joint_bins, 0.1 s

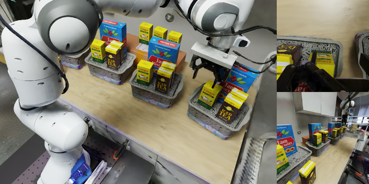R joints -2 8 -36 -104 0 104 -31, 450 -340 258, -13 2 -99, 12 99 0, 78. Camera -161 -398 790, 59 34 -73, 52 -85 2

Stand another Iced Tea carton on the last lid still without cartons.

130 120 132 120 124 130 134 225
